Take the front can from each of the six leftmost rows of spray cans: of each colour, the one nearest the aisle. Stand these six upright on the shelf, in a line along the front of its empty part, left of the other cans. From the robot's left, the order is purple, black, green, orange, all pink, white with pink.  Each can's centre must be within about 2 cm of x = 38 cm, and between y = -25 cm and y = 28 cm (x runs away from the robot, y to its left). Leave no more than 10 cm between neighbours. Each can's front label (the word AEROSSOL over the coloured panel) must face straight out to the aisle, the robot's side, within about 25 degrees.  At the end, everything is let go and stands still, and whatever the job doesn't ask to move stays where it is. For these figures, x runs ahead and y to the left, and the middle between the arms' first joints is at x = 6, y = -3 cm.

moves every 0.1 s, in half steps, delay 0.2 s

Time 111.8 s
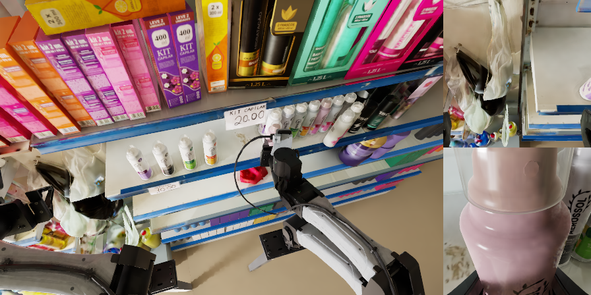C557 R543652363498527596600499502044 L394612294477556580596500528098

R497474504
R497474504
R497474504
R497476504
R497476504506500503490
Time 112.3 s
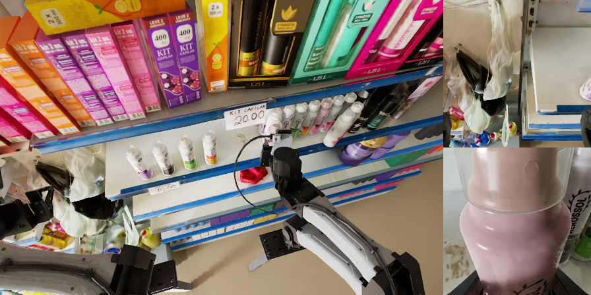C557 R543652363498528596600498502044 L394612294477556580596500528098

R497482504
R498488502
R500494500
R500496500
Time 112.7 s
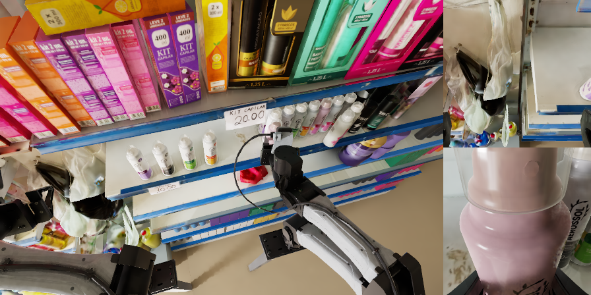C557 R543650363498527596600499502044 L394612294477556580596500528098

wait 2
R488498500
R476498498
R458498497
R450498495502506502490
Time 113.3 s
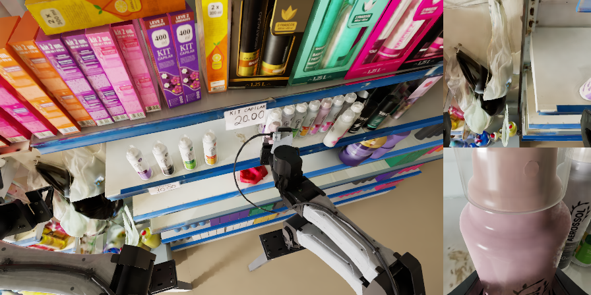C557 R542649363497527596600499503044 L394612294477556580596500528098

R442498494502510502490
R438498493502514502490
R443496492502516502490
R446494493504518503490
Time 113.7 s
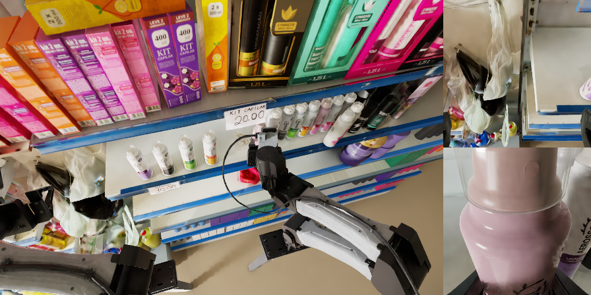C557 R529650362493529596600498508044 L394612294477556580596500528098

R452494494506518503490
R459498493506516503490
R481498495506516503490
R486498498506514503490
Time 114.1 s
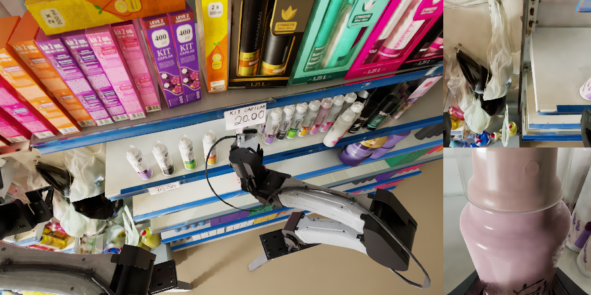C557 R517650361495529596600497506044 L394612294477556580596500528098

R486500498504512503490
R483502495504510501490
R487502496502508500490
R492504497502508500490
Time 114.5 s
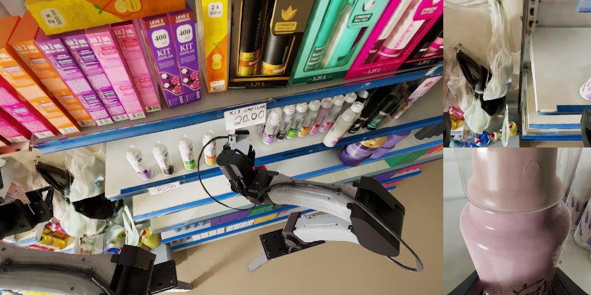C557 R511650360498528596600498503044 L394612294477556580596500528098

R495504495502508498490
R497506495502506498490
R503510496503506496490
R507516497501506496490
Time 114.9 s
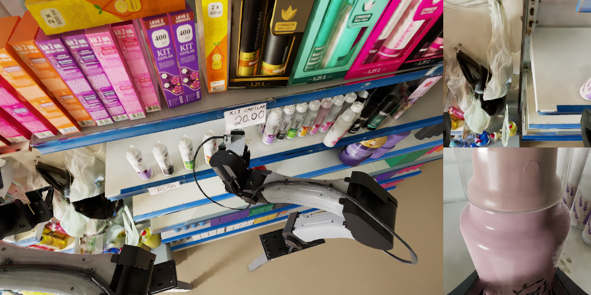C557 R508650360498527596600500502044 L394612294477556580596500528098

R509520497501506496490
R509518495501506496490
R509514495501504496490
R511514496501504496490
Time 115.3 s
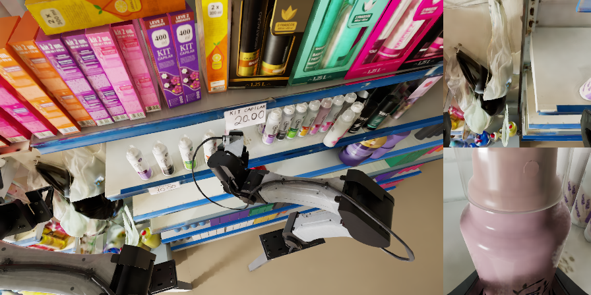C557 R508651360499527596600500501044 L394612294477556580596500528098

R511514496501504496490
R511516494501504494490
R511516494501504494490
R511516494499504494490
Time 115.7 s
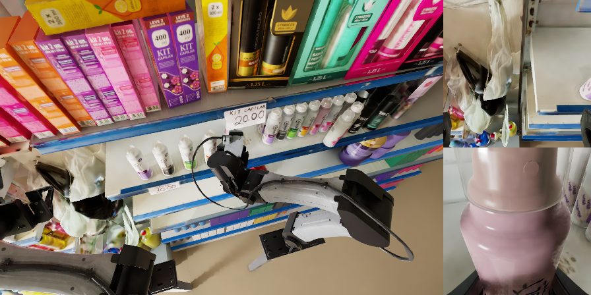C557 R508651360499527596600501501044 L394612294477556580596500528098

R511518496499504494490
R509514497
R507510497
R504506499
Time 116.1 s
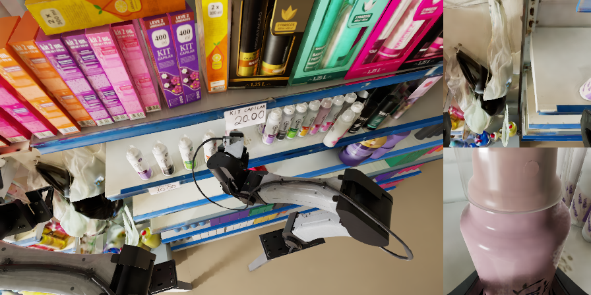C557 R509652360501526596600499499044 L394612294477556580596500528098

R502506498
R500506498
R500506498
R500506500
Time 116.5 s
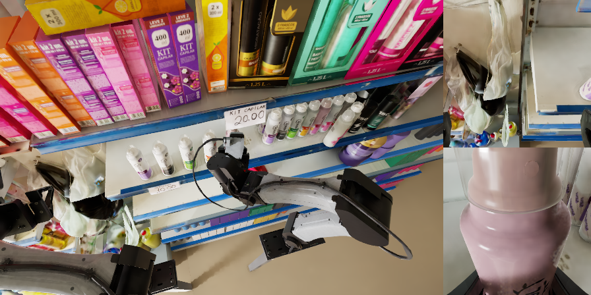C557 R509652360502526597600499498044 L394612294477556580596500528098

R500506500
R500504500
R500506500
R500504500
R500504500
R500504500
R500504500
R500504500
R498504500
R498504498
R498504498498498498520
R498504500498498498520
R498504500498498500517
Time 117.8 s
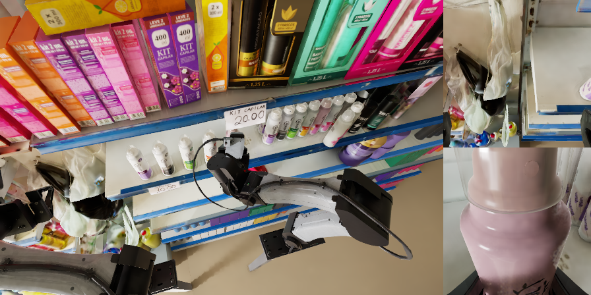C557 R509652360502526597600500498045 L394612294477556580596500528098

R495486503
R495484503503502505500
R497484504503502505500
R498484487503496505500
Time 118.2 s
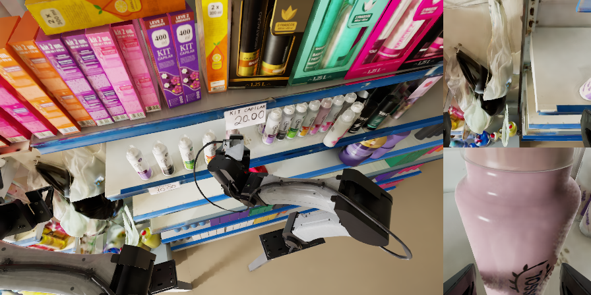C557 R509655359501528596600496500062 L394612294477556580596500528098

R497484473503492505500
R500486445503480505500
R507494424500472502500
R539498440494468499500
R561496466492466501500
R562498482490466500500
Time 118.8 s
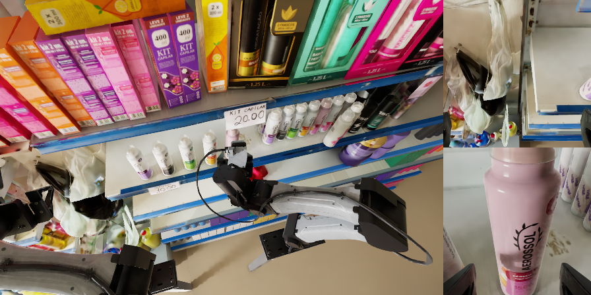C557 R511652349488528595599498513062 L394612294477556580596500528098

R560506496489470496500
R554510503487470492500
R552512507487472492500
R550512507487470494500
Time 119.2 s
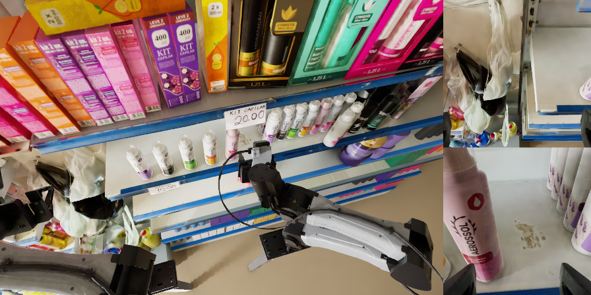C557 R526649349480532593598501521062 L394612294477556580596500528098

R546510506489470496500
R522506500492470499500
R516498499496468499500
R528492501496470499500
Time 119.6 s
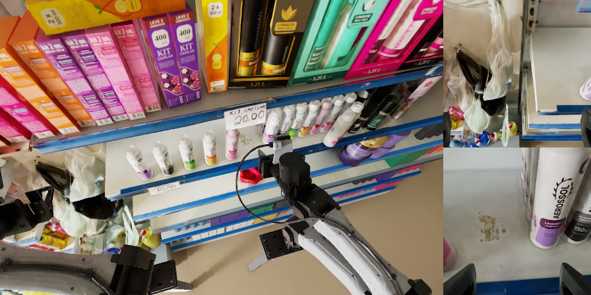C557 R540651352481538590598500521062 L394612294477556580596500528098

R522486500500474500500
R518474501506470501500
R530472503506472501500
R548474506504474501500
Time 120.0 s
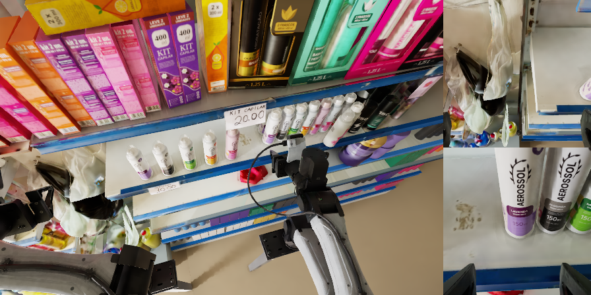C557 R550654354479543588597500524062 L394612294477556580596500528098

R520472503508472501500
R518470503512470500500
R532470504514474500500
R555470508514478500500
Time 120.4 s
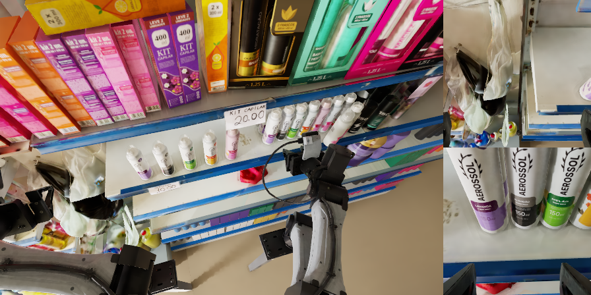C557 R560654355476546586597502526062 L394612294477556580596500528098

R532472506514478498500
R531468508519476495500
R545470508519480497500
R565466511521482496500
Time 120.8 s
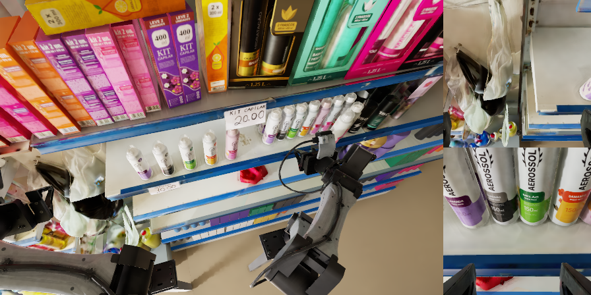C557 R570655356472546584596505529062 L394612294477556580596500528098

R541472509517482495500
R543472510521482494500
R555468512523484494500
R574474515523486496500
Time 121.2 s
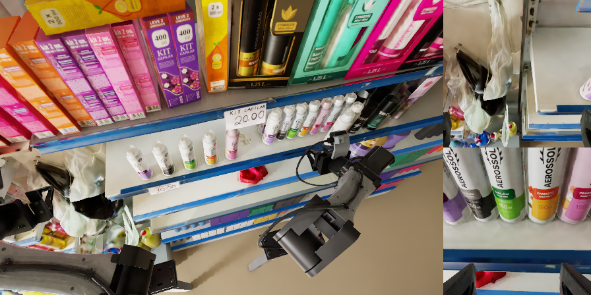C557 R580655357468544584594507532062 L394612294477556580596500528098

R551474513521488494500
R552472517526488492500
R560472519525488494500
R569478522523490498500
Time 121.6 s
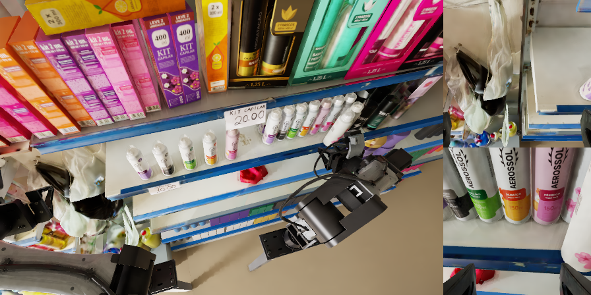C557 R591655358465540585593507536062 L394612294477556580596500528098

R558480518521490496500
R546476518521490496500
R542476517521492496500
R538478517519494495500
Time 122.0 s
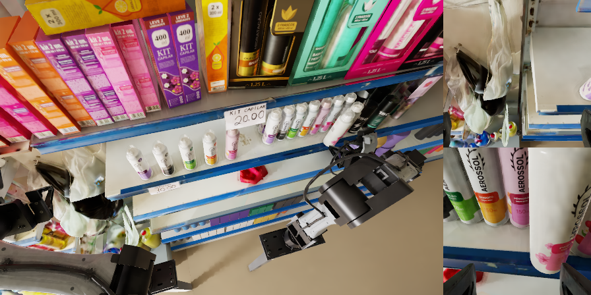C557 R601655361461535585592507539062 L394612294477556580596500528098

R532480514517496497500
R527480511516496499500
R523482510514498500500
R521482508514498500500
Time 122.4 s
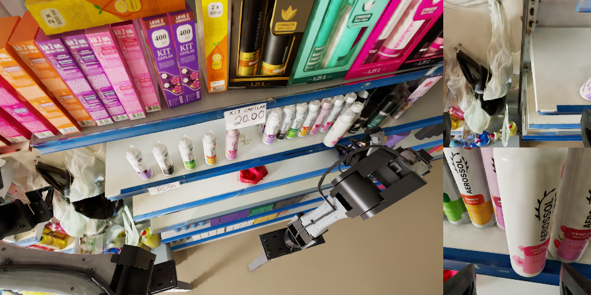C557 R606654363459532585591504542062 L394612294477556580596500528098

R521482510512498500500
R523482510512498500500
R521484510512500500500
R515484507512500500500
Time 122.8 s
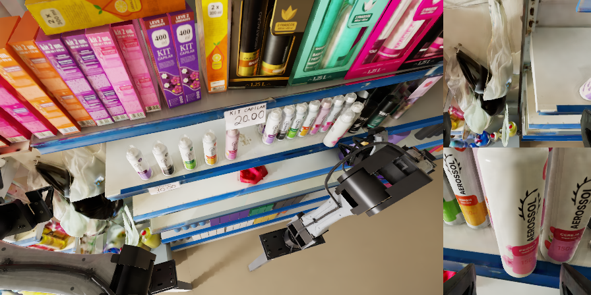C557 R609654364458531586590503543062 L394612294477556580596500528098

R510482504510500502500
R510482504510500502500
R510482504510500502500
R508484503508500501500
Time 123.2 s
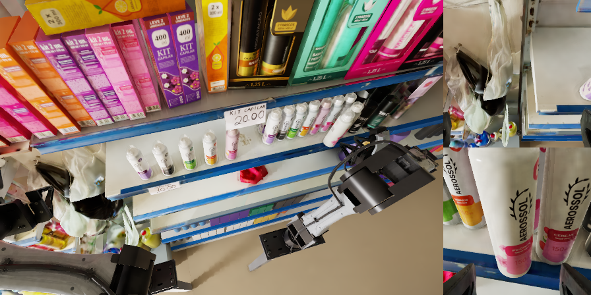C557 R610654364458530586590502543062 L394612294477556580596500528098

R508484503508500501500
R506488503508500501500
R502492502
R502496502
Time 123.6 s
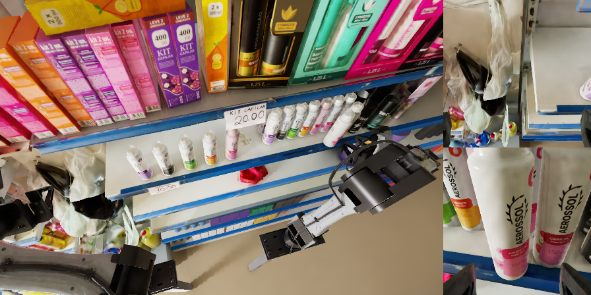C557 R611653364458528586590501544062 L394612294477556580596500528098

hold
hold
hold
hold
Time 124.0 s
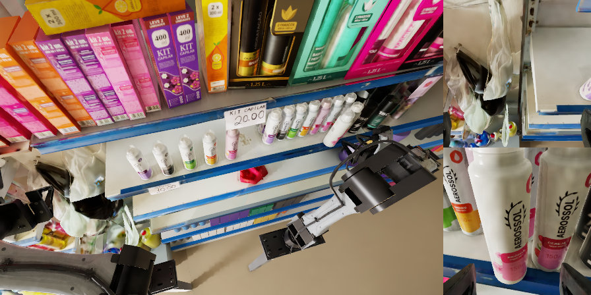C557 R611652364458526587590501544062 L394612294477556580596500528098

R492502501498508500489
R485502503498518502489
R466500498494524513495
R458498497488526524500
